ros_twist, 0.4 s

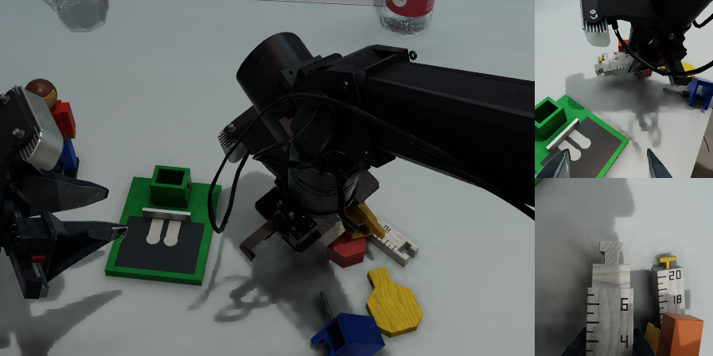R 396 -42 45, 33 4 -94, 67 -71 20, 26. L 325 138 129, 44 -79 -42, -84 -53 12, 45. Camera -31 -29 623, 63 5 -77, 7 -100 0

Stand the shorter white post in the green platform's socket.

right_twist: {linear: {x: -0.027, y: -0.003, z: 0.127}, angular: {x: 0.20, y: -0.71, z: 0.51}}
right_gripper: {position: 0.000}
left_twist: {linear: {x: 0.054, y: -0.093, z: 0.138}, angular: {x: -0.55, y: 1.55, z: 0.64}}
left_gripper: {position: 0.040}
